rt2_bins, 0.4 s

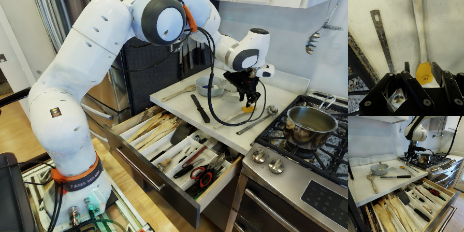R 748 -98 105, 17 6 -98, 28 95 11, 45. Camera -50 -505 637, 52 62 -59, 75 -66 -2

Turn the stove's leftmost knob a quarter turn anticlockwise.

0 65 67 135 158 124 13 72
